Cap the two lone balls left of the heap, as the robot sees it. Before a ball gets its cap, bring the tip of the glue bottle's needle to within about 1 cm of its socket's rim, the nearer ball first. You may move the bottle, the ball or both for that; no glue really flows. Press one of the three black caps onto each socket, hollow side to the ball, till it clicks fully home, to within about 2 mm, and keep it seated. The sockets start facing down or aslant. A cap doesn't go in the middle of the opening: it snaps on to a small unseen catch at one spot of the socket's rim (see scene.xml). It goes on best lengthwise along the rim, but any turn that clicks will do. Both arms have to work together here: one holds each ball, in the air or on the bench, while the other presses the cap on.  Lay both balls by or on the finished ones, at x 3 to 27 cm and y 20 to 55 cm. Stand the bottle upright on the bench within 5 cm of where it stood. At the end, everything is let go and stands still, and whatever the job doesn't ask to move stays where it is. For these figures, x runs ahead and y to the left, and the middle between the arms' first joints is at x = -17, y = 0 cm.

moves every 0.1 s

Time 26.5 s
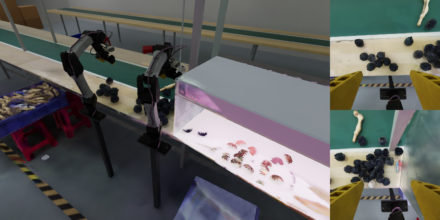C537 R511630503525588540584500446095 L393631573524590537585500447094

R503494498502501498500 L505504497500502500500
R506488497504502496500 L510508493500504500500
R512477493508503493460 L520516487499507500500
R518465490513505489460 L526518481500510500500
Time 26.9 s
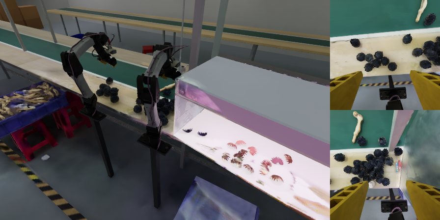C537 R511630502526588540584500446076 L396635572524591534582499443094

R520460489514505488460 L525515483502508499500
R520454489516505486475 L524515483503508499500
R520453490516506486485 L525516484503508498500
R520454491516506485500 L527518483502508498500
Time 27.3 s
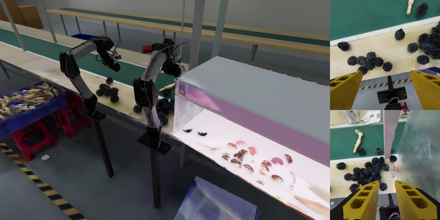C537 R517619499537578550581499441031 L406644564528592529573499432094

R520452488516506485500 L528519482502508498500
R520449485517507484500 L529520481503508498500
R519449484517507484500 L527519481503508498500
R518451479516508484500 L526519481503508497500
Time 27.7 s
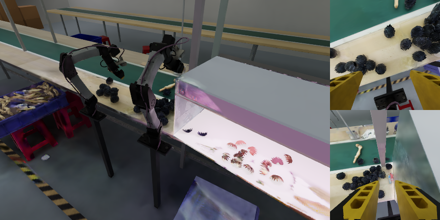C537 R522610495547568556577498437031 L414651557530592524565499424094

R518454474515509484500 L526518482503508496500
R518457471514510485500 L526519481503508496500
R518463466513512485500 L527519480503508496500
R519470463511513486500 L527519479503508496500
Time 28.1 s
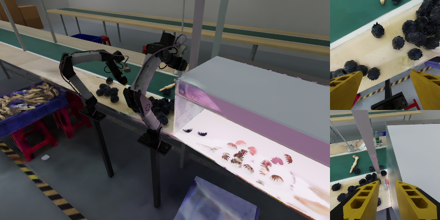C537 R527599485562553558569498427031 L423661548534592520554499416094

R519476463509514487500 L526519479503507496500
R518482464508514489500 L525519478503507496500
R516484466507514489500 L525520478503507496500
R515487468507513490500 L524520478502507496500
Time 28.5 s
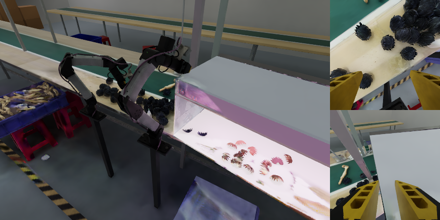C537 R533596471576543548554497416031 L430669539537591517543499410094

R514487470506513489500 L524522477502507496500
R512486470506513489500 L523524476502507496500
R510485472506512489500 L523524475502507496500
R510485469506514488500 L522523475502507496500
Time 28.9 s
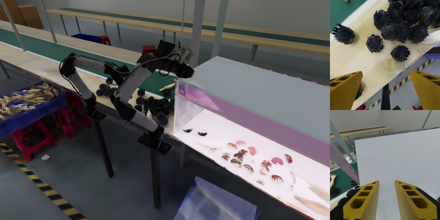C537 R537596459586537534538497407031 L436678529540591514533500406094

R510485468505515488500 L523522474502507495500
R508486473504513489500 L520519478502506495500
R507484469503514488500 L517515483501504495500
R508484465503517488500 L514510488501503495500
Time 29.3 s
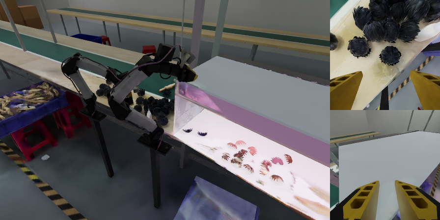C537 R541596448593531518520498402031 L441684521543590511524500403094

R505485472502513490500 L511506493501501496500
R503484472501513490500 L507503496
R502484467501516490500 L504501500
R501486472500513491500 L502501501
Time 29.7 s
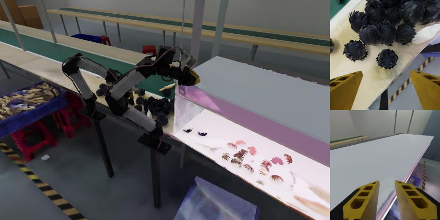C537 R542595437596527500500498400031 L443685520545588510523500403094

R498488470500514492500
R496490466499516492500
R495491471499514493500
R493498472499513495500
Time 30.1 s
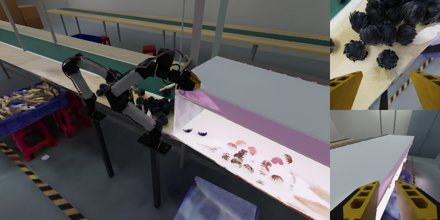C537 R542596426595525483483498402031 L443685520546588511524500403094

R491504473500513498500
R491506474500512499500
R491515481501508501500
R491524489502505503500
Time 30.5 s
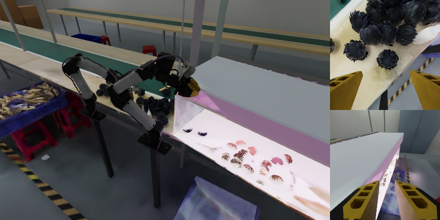C537 R539602417591529469467499405031 L443686520545588511524500403094

R491530492503504505500
R492533498504501506500
R493536502505499507500
R492541504506499507500
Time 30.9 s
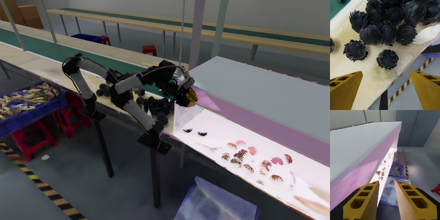C537 R537612415587536467464501407031 L443686520545588511524500403094

R494528506505498505500
R494528507506498505500
R494529508507498505500
R493539509509498507500
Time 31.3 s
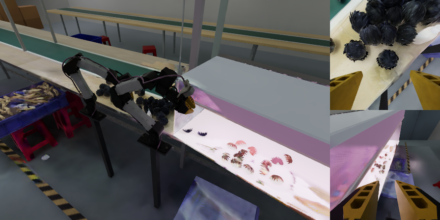C537 R536624416584545471465504406031 L443686520545588511524500403094

R494529508508498505500
R496528510509498505500
R497530512511497505500
R497537514513496506500
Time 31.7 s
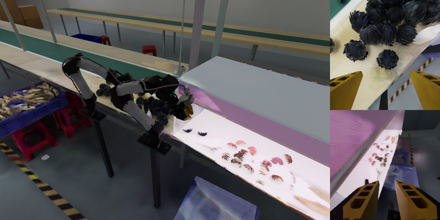C537 R534637418580556477466510406031 L443686520545588511524500403094

R500541517515495507500
R503540519517494506500
R504533518515494504500
R504532519517493505500
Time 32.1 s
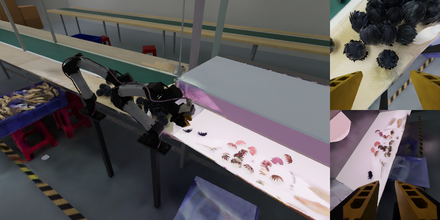C537 R535651423575566491470521407031 L443686520545588511524500403094

R505532521518492505500
R505528518516493504500
R505530521517491505500
R506529523517490505500
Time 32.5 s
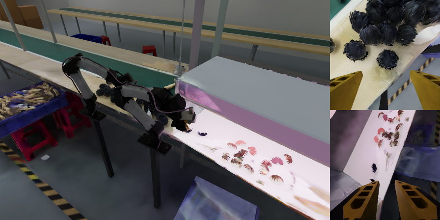C537 R535662428568573507473534410031 L443686520545588511524500403094

R506521519514491503500
R506521521515490504500
R507521523516489504500
R505527526519486506500
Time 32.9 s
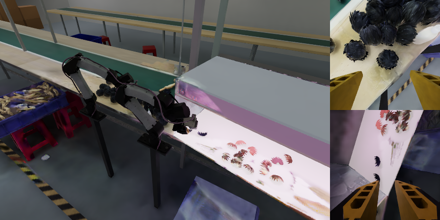C537 R535670433561576522475545414031 L443686520545588511524500403094

R501532528520484507500
R496528528519483505500
R494522526517484503500
R495514522513486500500
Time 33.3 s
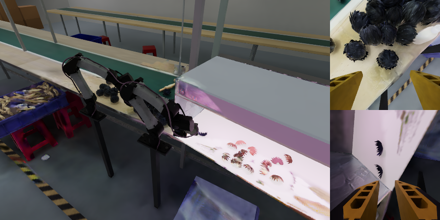C537 R533683440546577545479559422031 L443686520545588511524500403094

R495509518511488499500
R495507516510490499500
R494505515509491499500
R494504513508492499500
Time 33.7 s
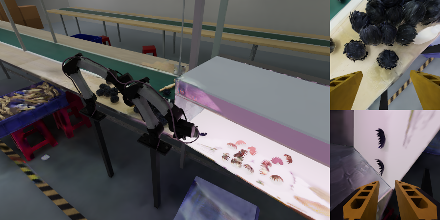C537 R531687445537573557484566426031 L443686520545588511524500403094

R495503512507493499500
R496501510506495499500
R496501510506495500500
R495501510507495500500
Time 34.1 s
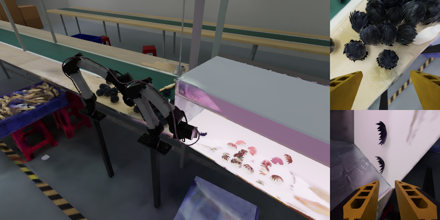C537 R530689446534572561487568428031 L443686520545588511524500403094

R494502511507495500500
R495501510506496500500
R496499508505497499500
R498497506504498499500
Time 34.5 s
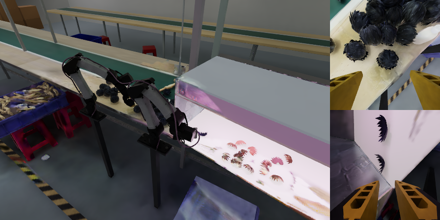C537 R529691447532570564488570429031 L443686520545588511524500403094

R499496506504498499500
R498496506504498499500
R498496506504499499500
R498496505503499499500
